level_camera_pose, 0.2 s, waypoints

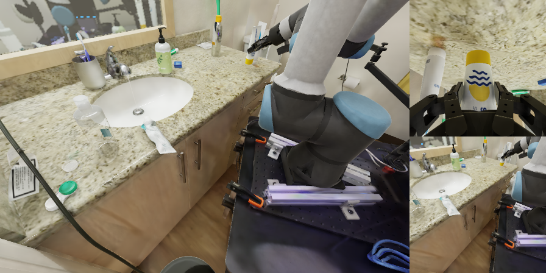R 248 255 848, -50 64 59, -77 -1 -64, 45. Camera 358, 3 71 70, 100 -4 0
R562564462450564559423499436045

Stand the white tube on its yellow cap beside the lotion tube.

R562571462450564558424500436005
